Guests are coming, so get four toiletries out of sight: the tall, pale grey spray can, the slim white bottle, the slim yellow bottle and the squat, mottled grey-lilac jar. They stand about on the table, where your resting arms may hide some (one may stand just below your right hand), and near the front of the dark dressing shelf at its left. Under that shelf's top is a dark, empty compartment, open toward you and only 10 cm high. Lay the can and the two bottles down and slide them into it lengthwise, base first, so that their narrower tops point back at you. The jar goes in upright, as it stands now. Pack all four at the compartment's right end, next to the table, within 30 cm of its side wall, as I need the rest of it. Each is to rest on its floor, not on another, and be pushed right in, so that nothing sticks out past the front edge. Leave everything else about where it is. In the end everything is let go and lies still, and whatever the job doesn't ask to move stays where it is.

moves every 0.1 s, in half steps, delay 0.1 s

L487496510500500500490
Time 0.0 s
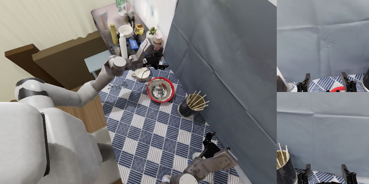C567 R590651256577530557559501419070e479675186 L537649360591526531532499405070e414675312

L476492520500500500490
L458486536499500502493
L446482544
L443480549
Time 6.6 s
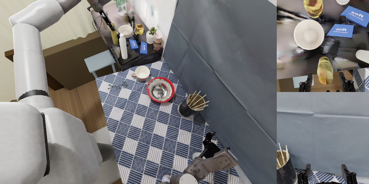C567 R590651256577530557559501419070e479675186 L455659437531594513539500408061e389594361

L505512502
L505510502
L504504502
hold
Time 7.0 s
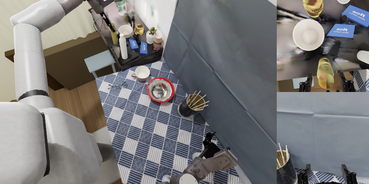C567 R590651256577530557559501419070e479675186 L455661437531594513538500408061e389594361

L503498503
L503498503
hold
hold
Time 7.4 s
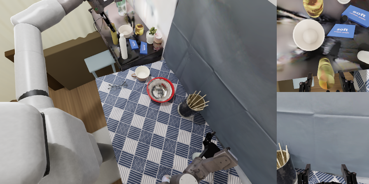C567 R590651256577530557559501419070e479675186 L456661437531594513538500408061e390594361

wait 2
L500500500500500500460
L500500500500498500460
L500500500500498500460
L501500498500500500462
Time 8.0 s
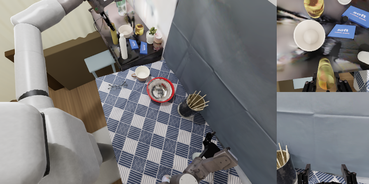C567 R590651256577530557559501419070e479675186 L456661438531594513539500408038e390594361

L501500498500500500463
L500500500500500500463
L498490499
L498480499
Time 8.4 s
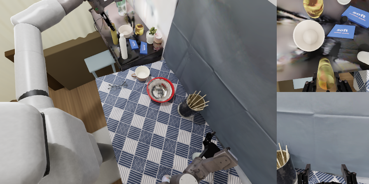C567 R590651256577530557559501419070e479675186 L456660437531594513539500408038e389594361

L498468499504504502490
L496460500507508503490
L495466496514514502490
L492478494520518504490
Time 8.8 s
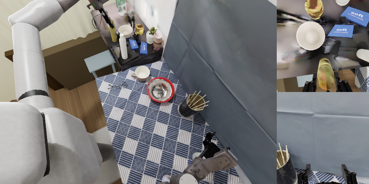C567 R590651256577530557559501419070e479675186 L454653438530594517533507406038e386594360

L491492491524524506490
L493498490525528507490
L492504488524528506490
L492502488524528504490
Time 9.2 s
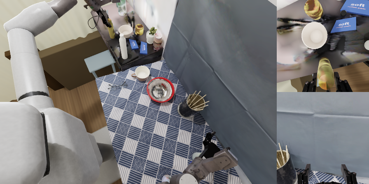C567 R590651256577530557559501419070e479675186 L451653437528591531512529405038e377603357

L492502488526528505490
L495502487526528505490
L494502484525526507490
L490504483525526507490
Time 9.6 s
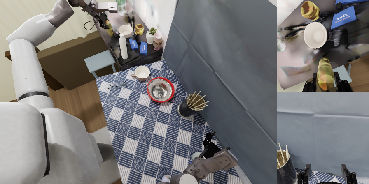C567 R590651256577530557559501419070e479675186 L448654435530585543492547412038e369615352

L487510479525528507490
L484514478525526509490
L481518474524526510490
L479518473526526511490
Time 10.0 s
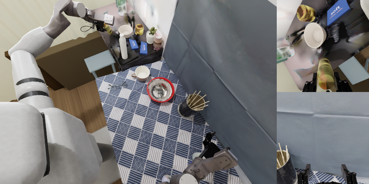C567 R590651256577530557559501419070e479675186 L445656432533579551474560424038e363625346

L474522469526524511490
L473526466526526511490
L472530464525526513490e452516435
L469532460525524513490e452508431
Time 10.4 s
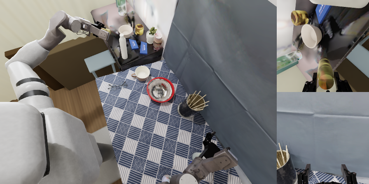C567 R590651256577530557559501419070e479675186 L440660426537572559456570444038e355632334

L466534459526524516490
L466536459524524515490
L468534458525524513490
L467534457525524513490
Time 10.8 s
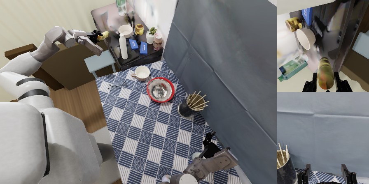C567 R590651256577530557559501419070e479675186 L434666418541563566440573468038e346633319

L467538455524524515490
L467540455524522515490
L467538455522522514490
L466540454521524516490
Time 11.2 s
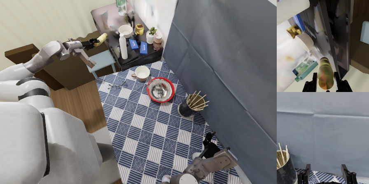C567 R590651256577530557559501419070e479675186 L427673409548553570428569498038e340630303

L467540457521524516490
L467540455522524514490
L470542458522524514490e497496446
L469544460521522516490e501504452
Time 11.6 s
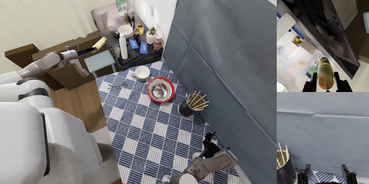C567 R590651256577530557559501419070e479675186 L422679402555546570423560521038e338627294

L478540466520524513490
L483540469520524513490
L484544471519524517490
L489544471519526517490e504510491
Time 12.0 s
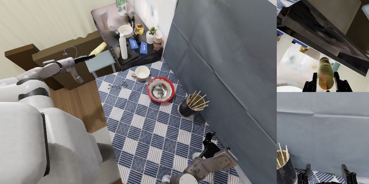C567 R590651256577530557559501419070e479675186 L419686396562542566423546544038e338627289

L496542474519528517490e506518496
L501540478518526514490
L508542482517528516490
L513544481516528518490
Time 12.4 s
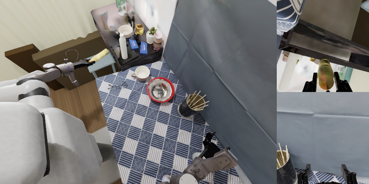C567 R590651256577530557559501419070e479675186 L418694391570542558429528565038e338628291

L514544482516528518490
L514540482514526517490e506512522
L509526489509518510490e506514511
L510518493506514507490
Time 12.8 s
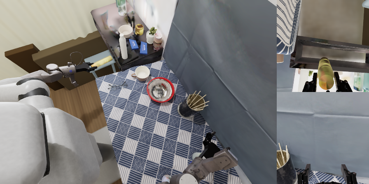C567 R590651256577530557559501419070e479675186 L420702388574545550439513578038e338629296

L510520493508514508490
L510518491508514508490
L509516491506512507490
L508512492505510504490
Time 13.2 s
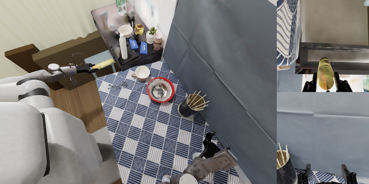C567 R590651256577530557559501419070e479675186 L421706387576547546446506584038e339629298

L508512492505510504490
L508514492507510505490
L508514492506510507490e499484528
L506508496503506503490e497480527
